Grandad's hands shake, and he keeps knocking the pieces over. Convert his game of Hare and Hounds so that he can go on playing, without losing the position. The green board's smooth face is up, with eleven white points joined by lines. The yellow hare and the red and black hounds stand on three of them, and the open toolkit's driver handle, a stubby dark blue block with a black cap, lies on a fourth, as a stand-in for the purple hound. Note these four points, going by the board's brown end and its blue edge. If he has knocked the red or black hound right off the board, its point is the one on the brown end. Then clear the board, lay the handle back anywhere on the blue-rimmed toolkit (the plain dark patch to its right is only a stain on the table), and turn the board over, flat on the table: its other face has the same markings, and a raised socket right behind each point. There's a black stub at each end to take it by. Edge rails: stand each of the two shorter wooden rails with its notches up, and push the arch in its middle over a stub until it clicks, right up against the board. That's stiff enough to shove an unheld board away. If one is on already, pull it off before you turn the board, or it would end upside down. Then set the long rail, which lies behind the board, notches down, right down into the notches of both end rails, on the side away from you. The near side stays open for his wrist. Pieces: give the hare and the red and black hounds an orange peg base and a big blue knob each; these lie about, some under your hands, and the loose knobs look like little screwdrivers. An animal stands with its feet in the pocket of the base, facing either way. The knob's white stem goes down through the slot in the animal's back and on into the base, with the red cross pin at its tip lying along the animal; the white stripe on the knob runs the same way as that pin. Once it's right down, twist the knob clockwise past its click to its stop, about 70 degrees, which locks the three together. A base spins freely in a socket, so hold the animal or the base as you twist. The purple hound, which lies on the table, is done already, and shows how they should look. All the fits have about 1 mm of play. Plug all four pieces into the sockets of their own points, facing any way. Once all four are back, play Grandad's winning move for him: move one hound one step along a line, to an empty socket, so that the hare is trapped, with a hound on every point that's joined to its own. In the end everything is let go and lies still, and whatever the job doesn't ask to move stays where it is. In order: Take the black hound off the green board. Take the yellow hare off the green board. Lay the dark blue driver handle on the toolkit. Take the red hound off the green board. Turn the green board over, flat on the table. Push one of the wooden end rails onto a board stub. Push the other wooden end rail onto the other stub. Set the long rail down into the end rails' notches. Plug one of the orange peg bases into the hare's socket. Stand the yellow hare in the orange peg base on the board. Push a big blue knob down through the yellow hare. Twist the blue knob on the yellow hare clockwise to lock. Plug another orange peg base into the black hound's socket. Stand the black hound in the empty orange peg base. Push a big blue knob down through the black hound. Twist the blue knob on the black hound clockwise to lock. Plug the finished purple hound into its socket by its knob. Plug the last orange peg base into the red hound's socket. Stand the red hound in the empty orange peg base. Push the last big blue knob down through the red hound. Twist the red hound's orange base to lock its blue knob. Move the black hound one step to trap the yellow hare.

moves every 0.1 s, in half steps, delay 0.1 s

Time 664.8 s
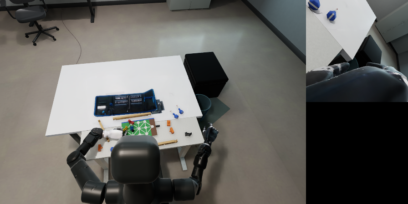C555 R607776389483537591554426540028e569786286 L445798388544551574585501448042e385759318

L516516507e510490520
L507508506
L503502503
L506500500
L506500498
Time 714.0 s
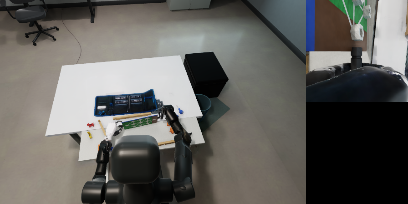C555 R519789410471591469478525594012e553747345 L442790394567547557486433572034e417792290

R522524459541502511500 Le470492501
R520528453541502509500
R518532454541502509500 L485480489
R516534455539502510500e511598390 L473462476
R518538454537502511500e493596382 L474466446488492513500
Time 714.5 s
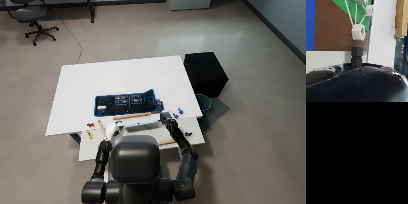C555 R522789404463593507477484596012e565767327 L442788393567547557486433573034e414791288

R509544453536500513500 L481484421475484528500e466500438
R501546454538500513500 L506506409457488517500e493506447
R507544458539502510500 L523528413444492501500
R507544460537502511500e470554389 L528528441443494487500
R508546462537500511500e465544400 L527520465445498482500e534504540
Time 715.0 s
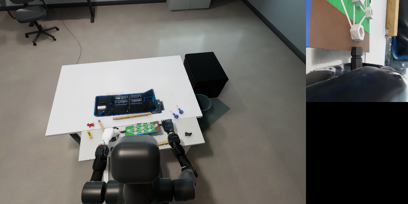C555 R523794398455579542480446582011e564783303 L438789376555572542483460590034e412792281

R504546468526502511500 L526518489464500487500e546506539
R503542475516502508500 L529518508485500489500
R502526484508500503500 L526516505493502494500
R501514491 L515510500e512502504
R500506496 L510502498e507502501
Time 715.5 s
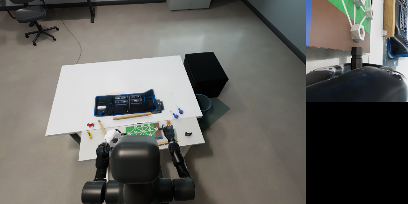C555 R524800393451566556485430569011e560789289 L442794373561575526480483596034e419793285

L510500498
L508500499
R499504498 L508502499
L506500500
hold
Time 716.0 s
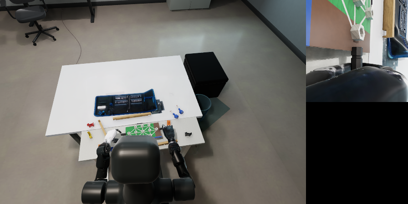C555 R524800393451566556484429569011e560789289 L443794373561575525480484597034e420794285

hold
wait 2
L504514509508504499500
L506530519514506497500
L504544520512506497500e531508485
L503546518509506496500e532508489
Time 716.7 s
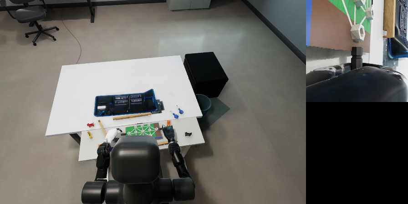C555 R524800393451566556484430569011e560789289 L444796376562573528484476596034e420794284

L506532515507504495500
L503524507503502497500
L502512504
L500506500
hold
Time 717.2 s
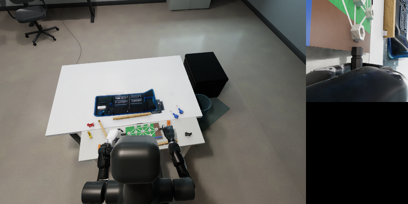C555 R524800393451566556484430569011e560789289 L444802379564571530486473595034e423795283

hold
L502500499502500499471
L502500499502500499471
L502502499500500500488
hold
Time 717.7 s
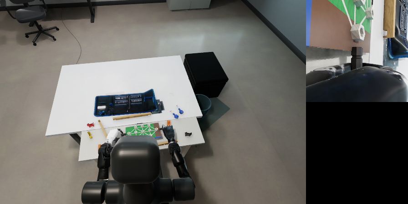C555 R524800393451566556484430569011e560789289 L444802379564570530486472595014e423795283

hold
hold
L502502499500500500504
L500500500
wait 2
R500490504497500499500 L497490503
R497482510496500500500 L497480508496500502500
R494484518494502502500 L492478518494500502500
R491486525494502502500 L488476529494500502500
R488490533493500503500 L484476535494500502500
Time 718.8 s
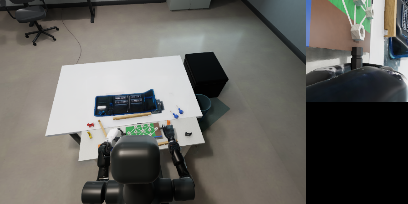C555 R524800394451569554484433572010e559788291 L444801380565571527486476596014e423794286

R483492537491500504500 L483478537493500503500e503486555
R485494537493500503500 L484482539493500505500e507486553
R487494536494502502500 L487484538495500504500
R492506527494502502500 L491496530
R491512521 L491504521499500503500
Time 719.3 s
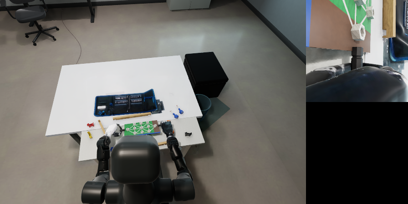C555 R521801401451572549485438577010e557787299 L441799387563574522487483598014e423791296

R494508511 L494504511
R496500506 L494498507
R496498502 L495498504
R496496502 L495496504e506500504
R496496502 L494498502
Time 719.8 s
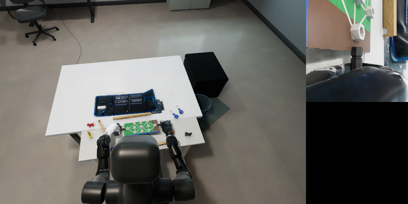C555 R521802403451572548486439578008e556787301 L441800389563575521487483598014e423791298

R499496503 L494498502
L496498502
hold
R500498500501500502528
R500500500498500501528
